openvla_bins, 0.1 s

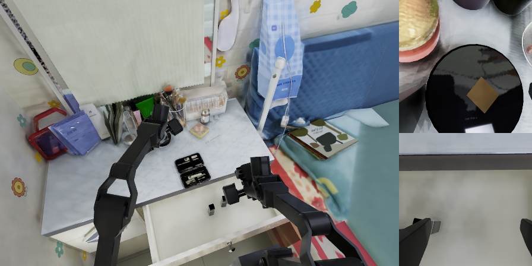R 164 203 793, -16 17 97, 95 -24 20, 75. L -161 20 900, -8 9 99, 83 -54 11, 86. Camera 747, 0 -62 -79

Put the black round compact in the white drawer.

128 128 128 128 128 128 221 128 128 128 129 128 128 170
